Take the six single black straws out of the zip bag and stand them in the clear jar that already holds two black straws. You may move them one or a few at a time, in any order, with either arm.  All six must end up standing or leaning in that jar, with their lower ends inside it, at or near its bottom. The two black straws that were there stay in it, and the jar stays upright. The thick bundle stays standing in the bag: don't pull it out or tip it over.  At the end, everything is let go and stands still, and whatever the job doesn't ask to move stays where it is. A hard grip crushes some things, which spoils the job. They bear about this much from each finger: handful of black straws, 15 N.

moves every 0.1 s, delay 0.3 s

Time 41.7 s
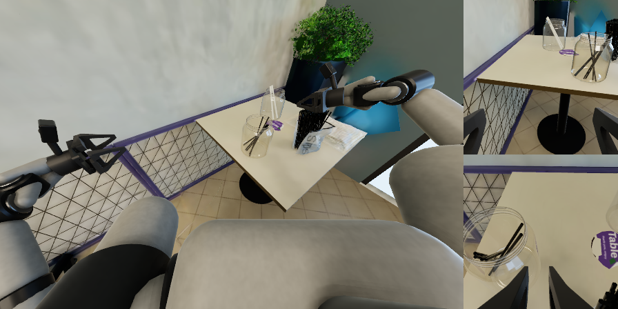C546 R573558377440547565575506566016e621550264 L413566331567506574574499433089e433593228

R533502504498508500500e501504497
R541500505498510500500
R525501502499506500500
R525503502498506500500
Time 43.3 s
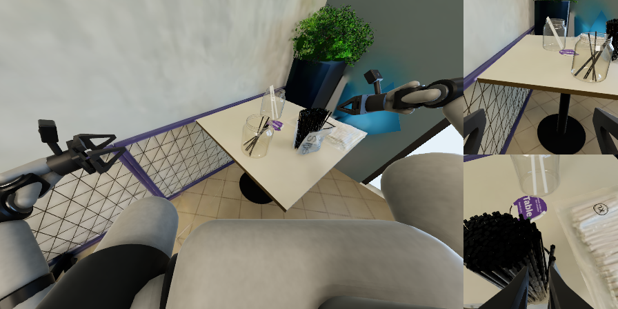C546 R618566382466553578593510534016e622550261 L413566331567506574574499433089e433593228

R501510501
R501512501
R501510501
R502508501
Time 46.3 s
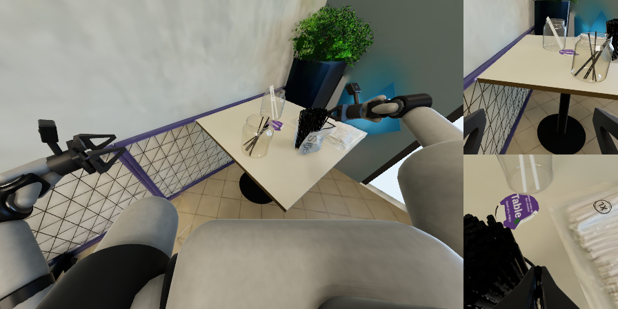C546 R616578392468553578594510532005e617553270 L413566331567506574574499433089e433593229

R501477501
R503458502
R503448501
R505440502
R504439502
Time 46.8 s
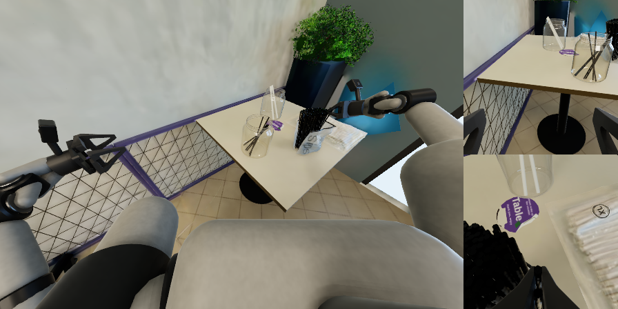C546 R616571393467554578594511532005e617550271 L413566331567506574574499433089e433593229

R504440501
R504440501
R502439502
R500438502
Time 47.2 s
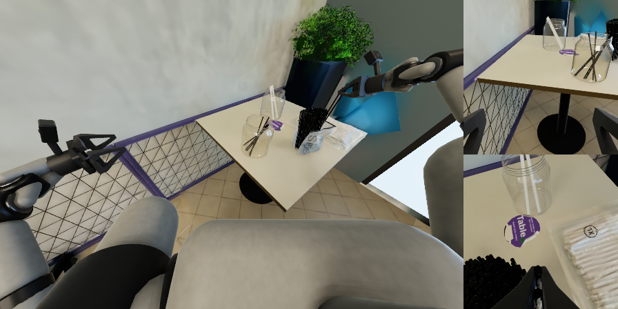C546 R619548394468553578594510532005e616538275 L413566331567506574574499433089e433593229

R492440501502498500500
R483440500502496499500
R471459498502494499500
R464476496502493499500
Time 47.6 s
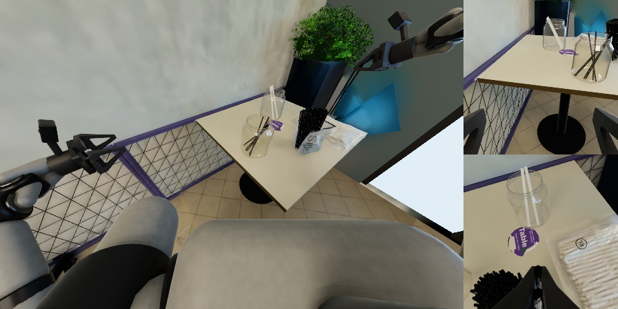C546 R619523394468553578594509533005e612523279 L413566331567506574574499433089e433593229

R463490495501492499500
R467499495500493498500
R466505495500493498500
R465507495500493498500
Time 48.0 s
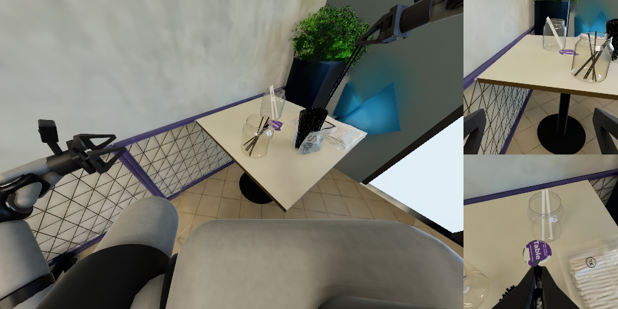C546 R607512393461551577591506542005e609518281 L413566331567506574574499433089e433593228

R482507496499497499500
R481504496500497499500
R472504495501495499500
R462506494501492499500
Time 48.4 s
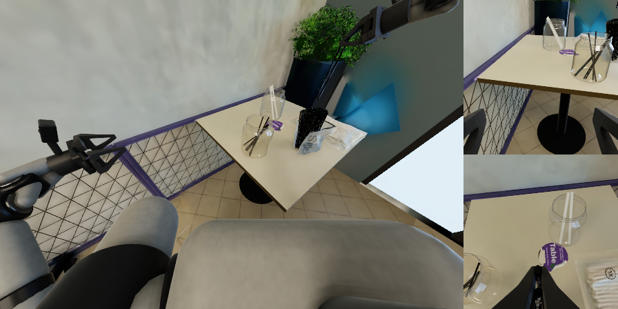C546 R592513392455552573586503551005e610521281 L413566331567506574574499433089e433593229

R478505496500495499500
R479505496500496499500
R471505495500494499500
R461506494500492499500
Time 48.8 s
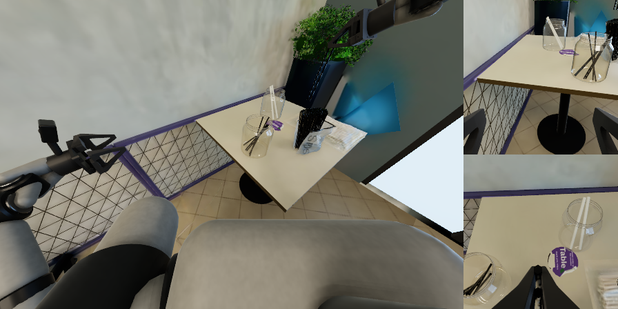C546 R582514391451552570582501557005e610523282 L413566331567506574574499433089e433593229

R476504496500495499500
R476506496500495499500
R470506495500494499500
R461507494501492498500
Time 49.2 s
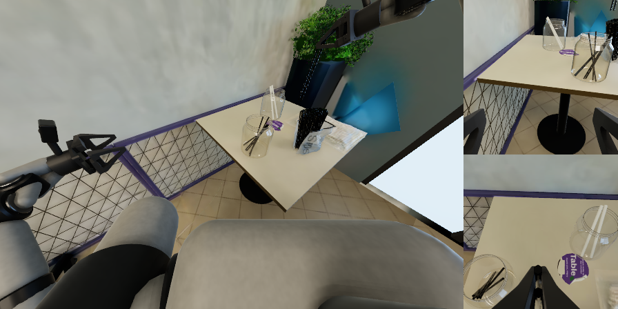C546 R571514389447551567577498563005e609525284 L413566331567506574574499433089e433593229

R474505496500495499500
R476503496500495499500
R470504496501494498500
R462505494501492498500
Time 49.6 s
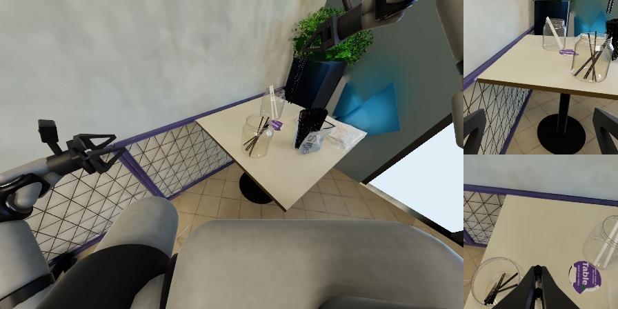C546 R559517388442552563572496569005e607526286 L413566331567506574574499433089e433593229

R475500495501495499500
R477498496502496499500
R470501496502494498500
R460502494502492498500
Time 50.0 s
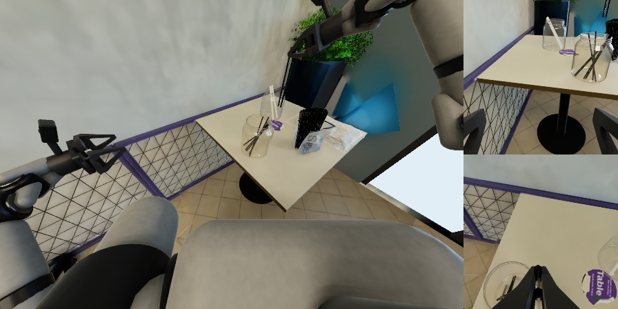C546 R548519386438553558566496575005e605528289 L413566331567506574574499433089e433593229

R474500495501495499500
R477499496502495499500
R477500497502495498500
R473502495501494498500
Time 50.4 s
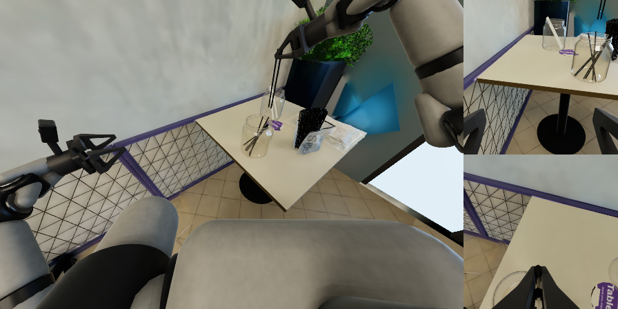C546 R537520385434553553560493580005e602528292 L413566331567506574574499433089e433593228

R477499495501495499500
R484498497501497500500
R487500497501497500500
R488501498
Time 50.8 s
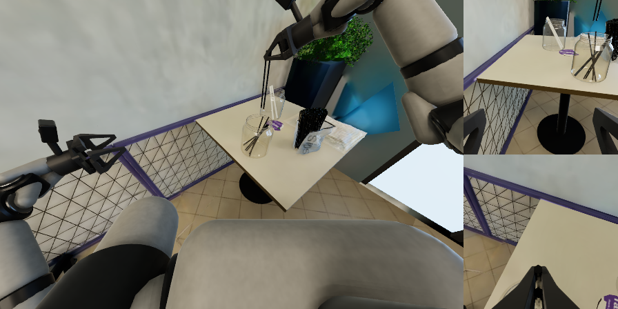C546 R529521384433554551555490583005e599528294 L413566331567506574574499433089e433593228

R490500498500498499500
R491499498
R493499498501498499500
R493501499
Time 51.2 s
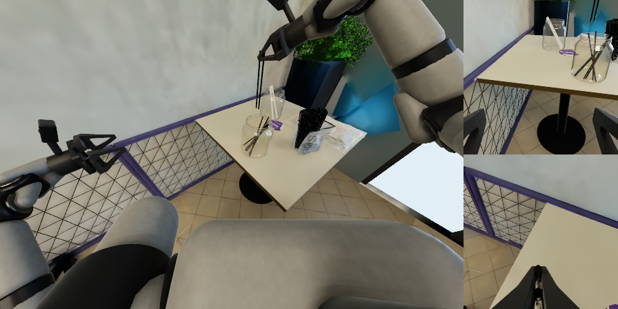C546 R524521384432554549552489585005e597528295 L413566331567506574574499433089e433593228

R492501498500498500500e495503504
R494500498
R497501498
hold
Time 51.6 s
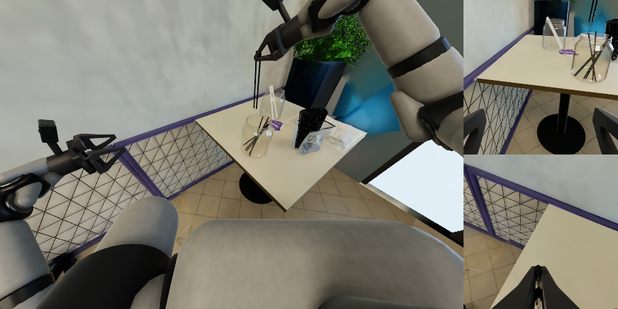C546 R521521383431554548550488586005e596528296 L413566331567506574574499433089e433593228

hold
hold
hold
hold
hold
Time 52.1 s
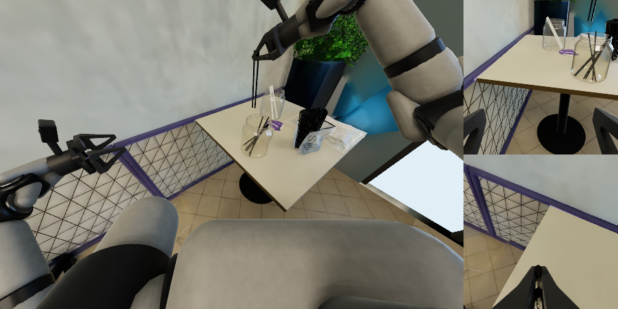C546 R520521383431554548550488586005e595529297 L413566331567506574574499433089e433593228

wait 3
R501510499
R502520499
R504532501
R507537504499500500500
R506535503
R506534504
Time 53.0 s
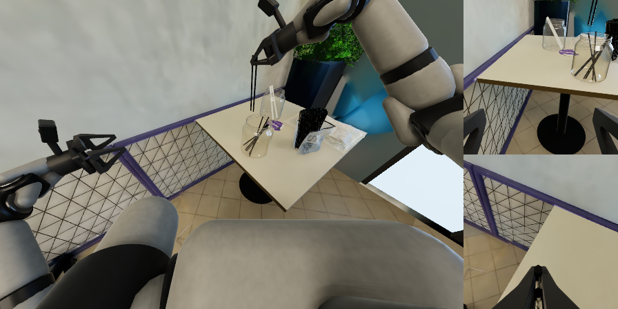C546 R520527382429553547548488587005e597533296 L413566331567506574574499433089e433593228

R505535504
R505539505
R505529504
R505527503
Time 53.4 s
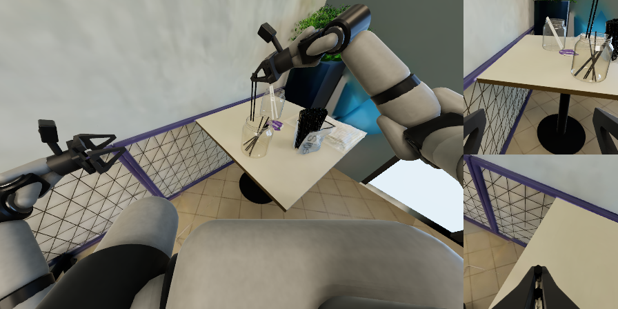C546 R521540383429553546547489587005e599540294 L413566331567506574574499433089e433593228

R505531504
R505537504
R505532503
R505525503
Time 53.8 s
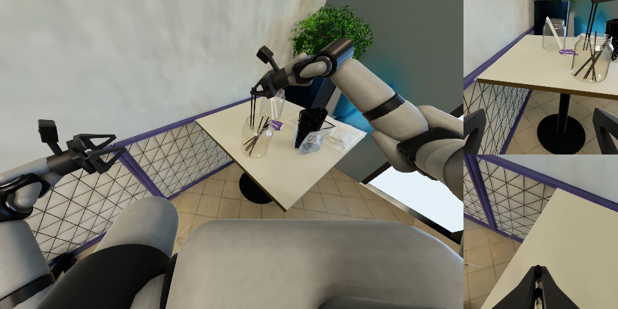C546 R522551384429553546547488587005e601546292 L413566331567506574574499433089e433593228

R505521504
R506521504
R506523503
R505518504
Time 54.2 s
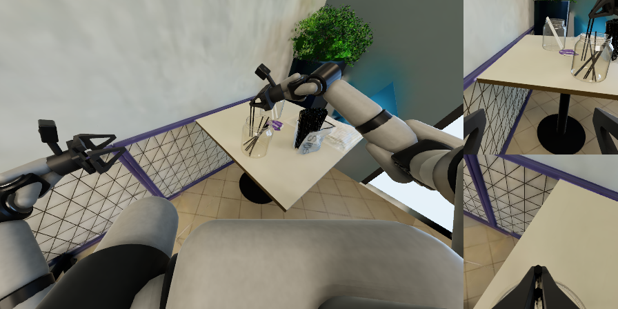C546 R522562385429553546547488587005e601551291 L413566331567506574574499433089e433593228

R504509503
R503508502
R503508502
R503511502
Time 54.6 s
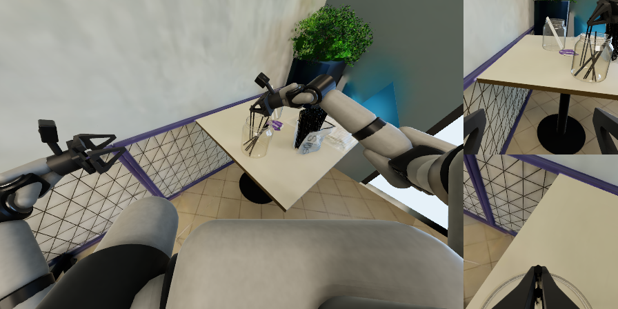C546 R523568385429554545547489587005e602553290 L413566331567506574574499433089e433593228

R504511503
R504510503
R503509502
R502507502e499506499
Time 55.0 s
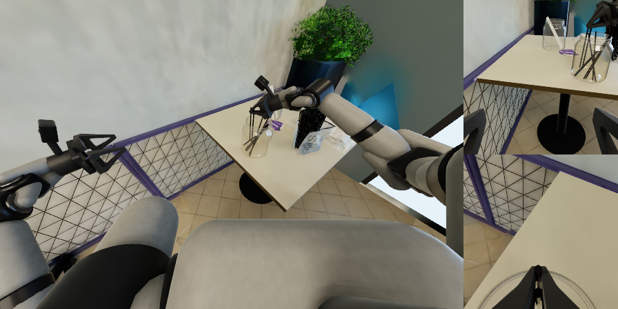C546 R523571386429554545547489587005e602555289 L413566331567506574574499433089e433593228

R503504502
R502502501
hold
hold
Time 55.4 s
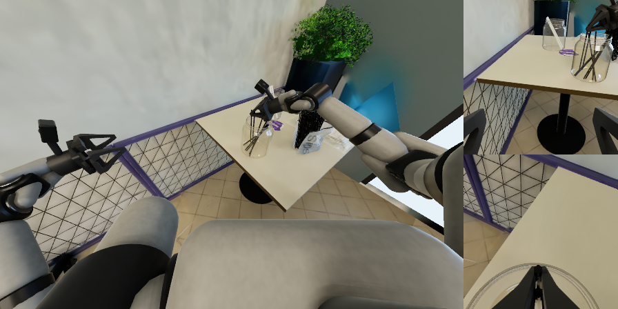C546 R524574386430554546548488587005e601556289 L413566331567506574574499433089e433593228

R500500500500501500517
R500500500500500500517
R500500500500500500511
hold
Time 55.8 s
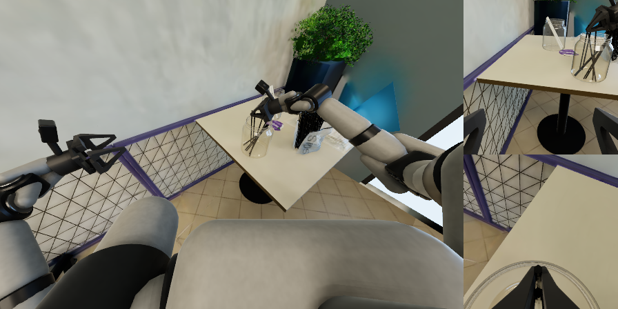C546 R525574386430554546548489587011e601556289 L413566331567506574574499433089e433593228

hold
hold
hold
R502491499
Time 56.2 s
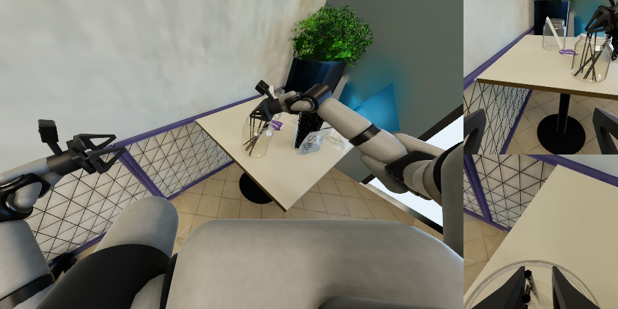C546 R525574386430555546548489587021e602556289 L413566331567506574574499433089e433593228

R504483498
R509470495501500500540
R515461493501500499540
R523460488501500499540
R528463484501500499535
R531470481500500499523
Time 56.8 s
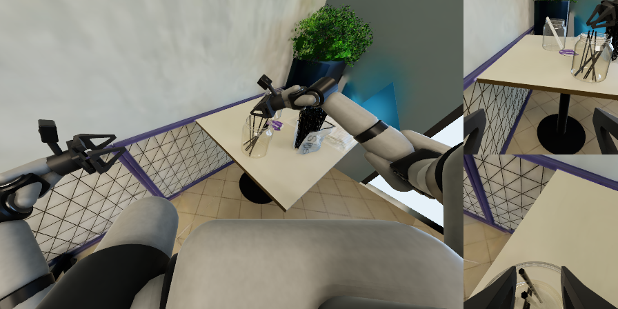C546 R527565384430554546549490587054e604552287 L413566331567506574574499433089e433593228

R532475481499500499509
R526481485
R520490488
R510497492
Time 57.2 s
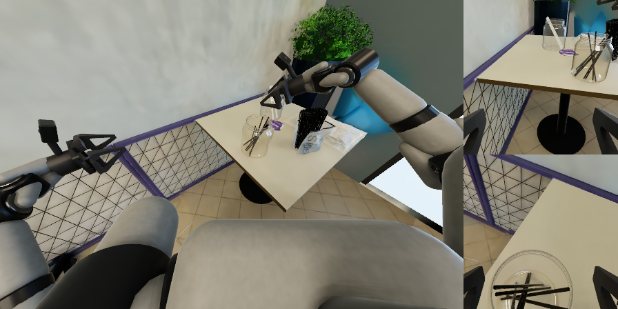C546 R538549377429553547548487587088e611545282 L413566331567506574574499433089e433593228

R503502496
R501502499
R500501499
hold
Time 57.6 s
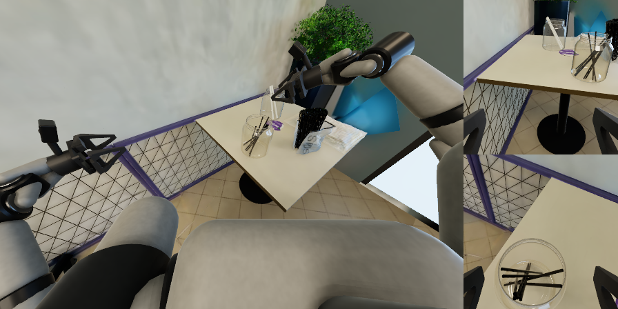C546 R543546375430554547549488587088e614541278 L413566331567506574574499433089e433593228

hold
hold
hold
hold
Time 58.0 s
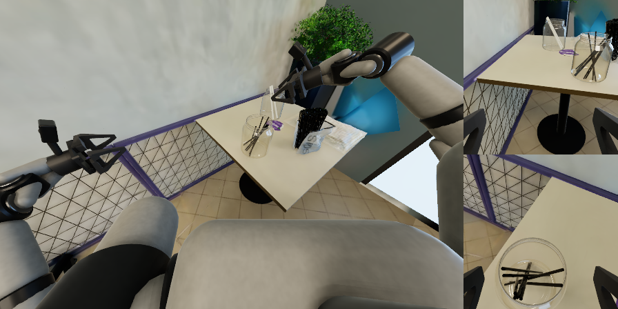C546 R543546374430554547548488587088e614541278 L413566331567506574574499433089e433593228

hold
hold
hold
hold
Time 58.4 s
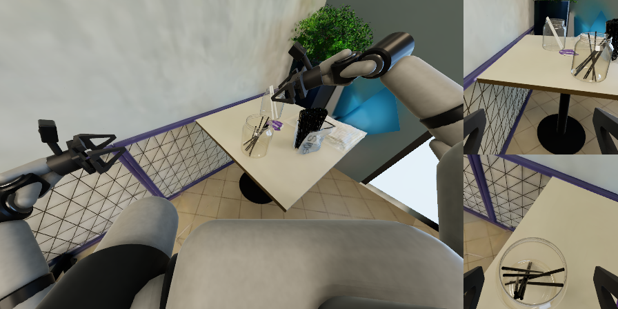C546 R543546374430554546548488587088e615541278 L413566331567506574574499433089e433593228

hold
hold
hold
hold
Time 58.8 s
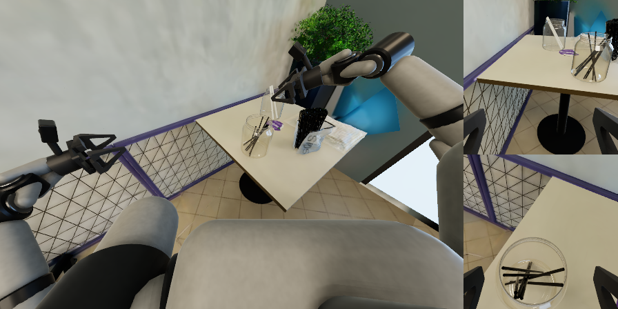C546 R543546374430554546548488587088e615541278 L413566331567506574574499433089e433593228

done
